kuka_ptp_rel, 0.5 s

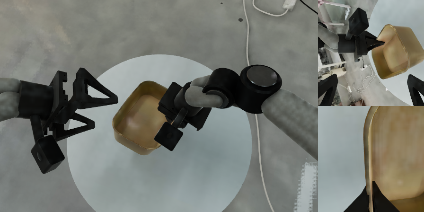R joints -50 35 -58 -86 -19 -25 -69, 489 -31 108, -12 33 -93, 52 82 22, 2. L joints -48 64 -46 -102 -17 -56 -34, 461 102 262, 5 -77 -63, -25 60 -76, 89. Torso joints 520. Base. Camera 299 -15 709, 36 2 -93, -1 -100 -3

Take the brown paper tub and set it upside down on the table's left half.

R: PTP_REL {A1 0.00, A2 0.00, A3 -0.13, A4 0.00, A5 0.46, A6 -0.14, A7 -0.25}
R: GRIP(1.0)
